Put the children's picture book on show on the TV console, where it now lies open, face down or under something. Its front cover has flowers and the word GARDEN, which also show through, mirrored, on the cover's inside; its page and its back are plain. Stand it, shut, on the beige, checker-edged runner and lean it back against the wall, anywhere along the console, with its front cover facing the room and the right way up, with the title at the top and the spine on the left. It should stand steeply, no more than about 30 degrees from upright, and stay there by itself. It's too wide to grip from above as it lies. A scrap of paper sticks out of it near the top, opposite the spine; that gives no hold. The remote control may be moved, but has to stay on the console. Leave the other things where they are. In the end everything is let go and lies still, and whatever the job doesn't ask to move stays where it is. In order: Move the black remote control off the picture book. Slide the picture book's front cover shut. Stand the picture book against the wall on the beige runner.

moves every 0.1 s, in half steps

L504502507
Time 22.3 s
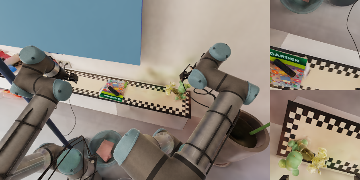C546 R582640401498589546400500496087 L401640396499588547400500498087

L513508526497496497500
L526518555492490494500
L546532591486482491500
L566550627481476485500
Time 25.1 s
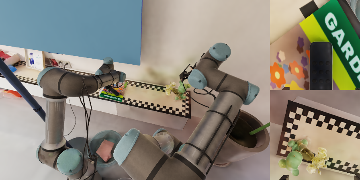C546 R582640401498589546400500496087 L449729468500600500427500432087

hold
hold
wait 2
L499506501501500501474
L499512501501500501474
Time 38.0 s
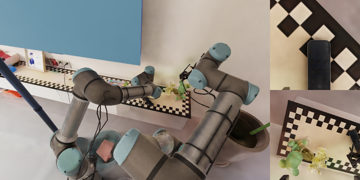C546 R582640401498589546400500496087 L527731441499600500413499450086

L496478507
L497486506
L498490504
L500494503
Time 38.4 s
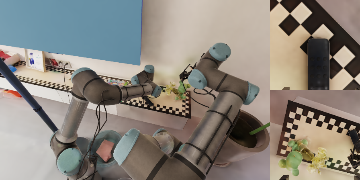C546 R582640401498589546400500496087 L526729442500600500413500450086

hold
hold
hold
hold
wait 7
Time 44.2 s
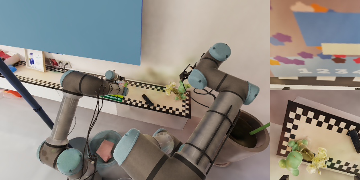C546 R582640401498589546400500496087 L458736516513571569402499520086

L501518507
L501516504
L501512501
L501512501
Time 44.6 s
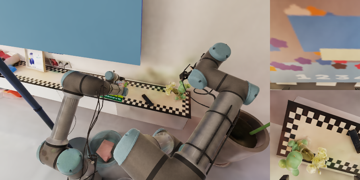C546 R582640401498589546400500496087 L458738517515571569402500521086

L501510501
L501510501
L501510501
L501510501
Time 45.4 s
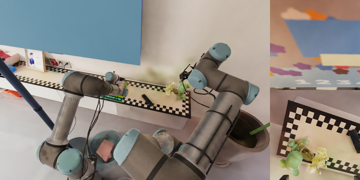C546 R582640401498589546400500496087 L458740517515571569402500521087

L500500500
L500500500500500500500
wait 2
L497502491497500500500
L495502483496500501500
L492502471491502503500
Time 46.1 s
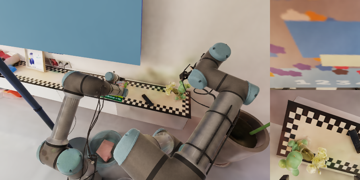C546 R582640401498589546400500496087 L458740517515571569402500521087

L491504464489502502500
L491504459486502502500
L492504456484504504500
L490504454484504504500
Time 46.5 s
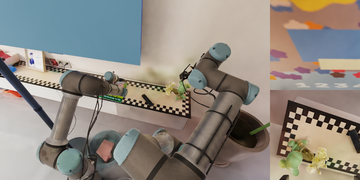C546 R582640401498589546400500496087 L457740513515574565403500522087

L490504454483504505500
L489504453483504505500
L489504453483504505500
L490504452483502505500
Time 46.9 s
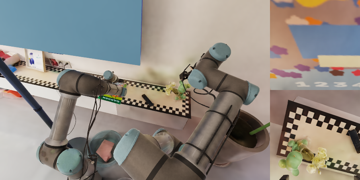C546 R582640401498589546400500496087 L456740507514579560403499524087

L490504452484502504500
L490504452484502504500
L492504453483504502500
L494504464486504502500
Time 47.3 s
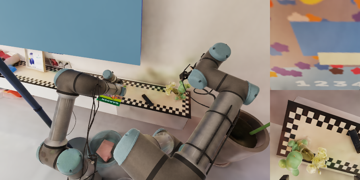C546 R582640401498589546400500496087 L455740502513583554403499525087

L494504464486504502500
L494504467489502502500
L494504470489502502500
L495502477491502503500
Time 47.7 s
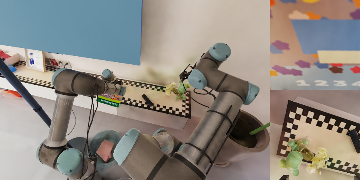C546 R582640401498589546400500496087 L454741498513585550403500526087

L496500484
L499478487501504501500
L500456492506508500500
L503444489520518501500
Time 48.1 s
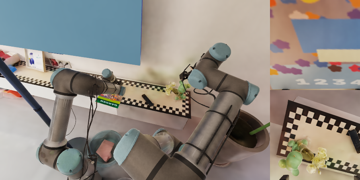C546 R582640401498589546400500496087 L453739496513586549404499527087

L507440488531528501500
L506454489528524501500
L506468492521518499500
L503480494513512499500
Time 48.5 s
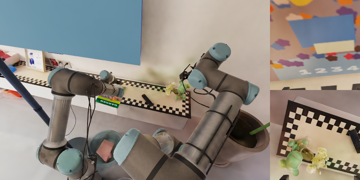C546 R582640401498589546400500496087 L454734495518580557407495536087

L501488499507506499500
L501492499
L500494500
L500496500
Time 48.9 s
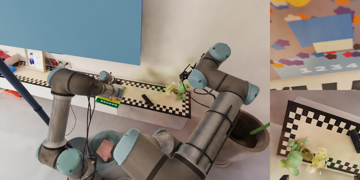C546 R582640401498589546400500496087 L454733495519579558408495538087

hold
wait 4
L502498490500502503500
L505494465502510511500
L508486424506524524500
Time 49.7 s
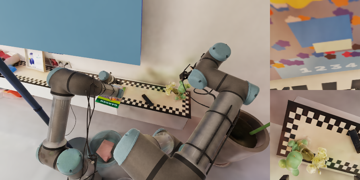C546 R582640401498589546400500496087 L454732493519579558408493539087

L510480376509538538500
L506474328512552551500
L496470288515564563500
L478470257516572573500
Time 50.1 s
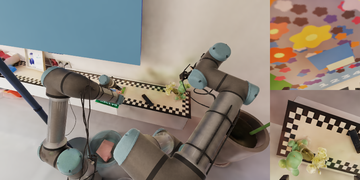C546 R582640401498589546400500496087 L455729475515580558421475555087

L459472240519578578500
L462480298513562561500
L446484299513562561500
L436488308512560560500
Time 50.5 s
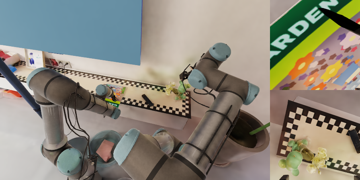C546 R582640401498589546400500496087 L450726448509579560450452572087

L427492314512558557500
L425494332511552553500
L438496369509540541500
L456498415506528527500
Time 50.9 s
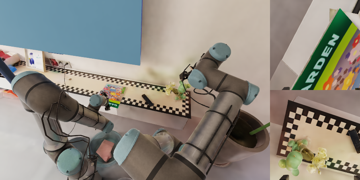C546 R582640401498589546400500496087 L442725428505578562478440577087

L475500450504516516500
L487500474503510509500
L493500487501504504500
L497500494
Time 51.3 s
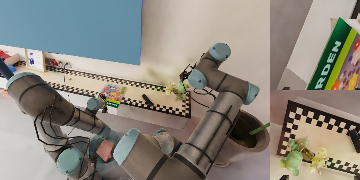C546 R582640401498589546400500496087 L439725423505578563485439577087

hold
hold
hold
hold
hold
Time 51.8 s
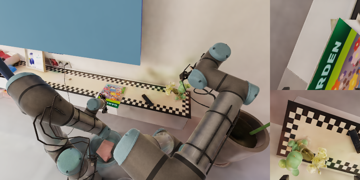C546 R582640401498589546400500496087 L439725423505578563485438577087

L498504504508504500465
L498510507518508499465
L495518513533516500465
L494524517544520500490
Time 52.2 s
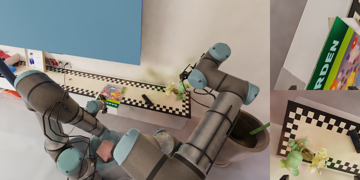C546 R582640401498589546400500496087 L439726424507573568488433573063

L491526520551524499482
L489528518557526499500
L487528518559528499500
L485528516562528499500
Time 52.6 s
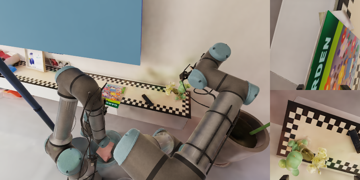C546 R582640401498589546400500496087 L439729427515556581494418558052

L485530516564528498500
L485530516564528498500
L485530514562528499500
L485528511559526499500
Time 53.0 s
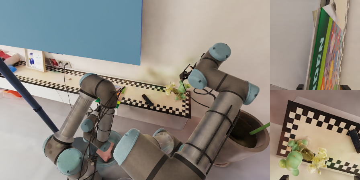C546 R582640401498589546400500496087 L438733430526533591499406535052

L488524508548522499500
L490522510542520499500
L491520511538516500500
L494518514535516500500
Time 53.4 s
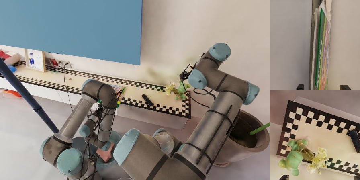C546 R582640401498589546400500496087 L437735431534515593500401516052

L495516513533514500500
L498514513524510499500
L501510513517508501500
L502508514511504500500
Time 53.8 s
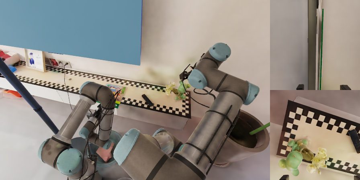C546 R582640401498589546400500496087 L436737433539505592501400505052

L502506514507504499500
L504504513
L504504513
L504504513503502500500
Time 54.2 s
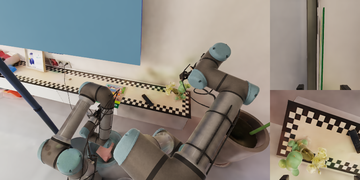C546 R582640401498589546400500496087 L437737434540503592500400503052

L502504511
L504504510
L503504509
L503504509
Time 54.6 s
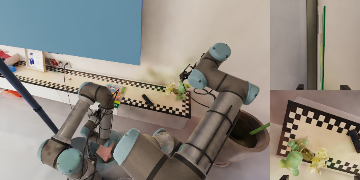C546 R582640401498589546400500496087 L437737435540502591501400502052

L503502509503500500500
L503502509
L503502509
L501504507
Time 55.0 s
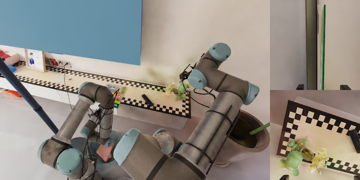C546 R582640401498589546400500496087 L438737436540501591501400501052

L501504507503502500500
L501504507
L503504509
L501504507
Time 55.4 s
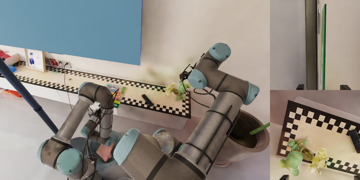C546 R582640401498589546400500496087 L438737437541500591500400500052

L501504504
L500502503
hold
hold
hold
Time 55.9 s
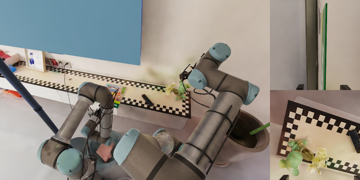C546 R582640401498589546400500496087 L438738438541500591501400499052

L500502500500500500460
L500502500500500500460
L500502500500500500460
hold
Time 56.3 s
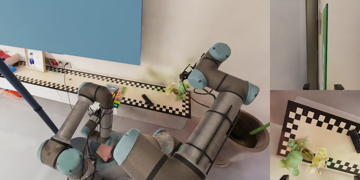C546 R582640401498589546400500496087 L438738438541500591501400499028

L500500500500500500463
L500500500500500500479
L500500500500500500487
L500500500500500500487
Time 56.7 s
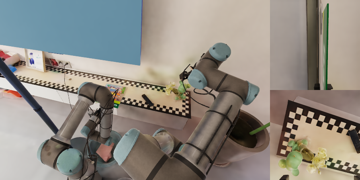C546 R582640401498589546400500496087 L438738438541500591501400499008

L500498500500500500491
L500498500500500500491
L500498500500500500491
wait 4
L503472500500502503491
L506442500498504504491
L523416495494516514491
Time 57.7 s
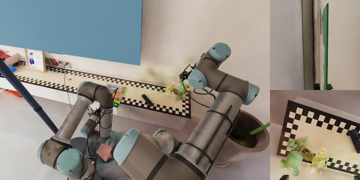C546 R582640401498589546400500496087 L439735438542501591502400500008

L540396493489526524491
L554390488486536532491
L564390484483542538491
L569394483483546540491
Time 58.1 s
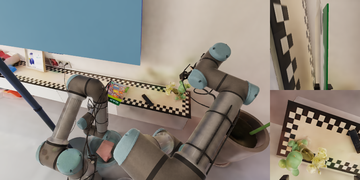C546 R582640401498589546400500496087 L445722437553511584514401504008

L571396480482546542491
L571398480480548543491
L571398480480548543491
L571398480480548543491
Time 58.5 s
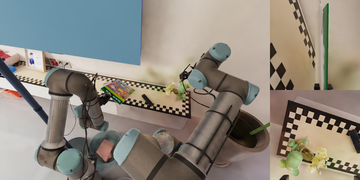C546 R582640401498589546400500496087 L453710436564529571533406508008

L571398480482548545491
L571398480482548545491
L573398481482550545491
L573398481480550543491
